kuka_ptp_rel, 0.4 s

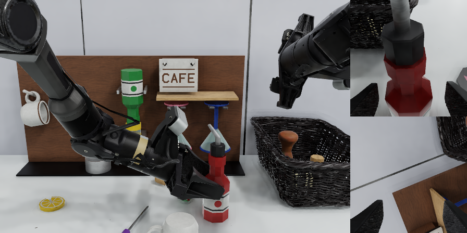R joints 22 98 -60 56 -23 57, 493 -187 250, 94 4 -33, -33 27 -90, 63. L joints -23 135 -80 87 -55 -39, 384 -48 72, 5 -91 -41, -100 -4 -3, 68. Camera -185 29 355, 96 -2 -28, -2 -100 0

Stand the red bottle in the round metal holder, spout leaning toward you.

R: GRIP(63.8)
L: PTP_REL {A1 0.03, A2 0.33, A3 -0.66, A4 0.83, A5 -0.19, A6 -0.25}
L: GRIP(67.9)
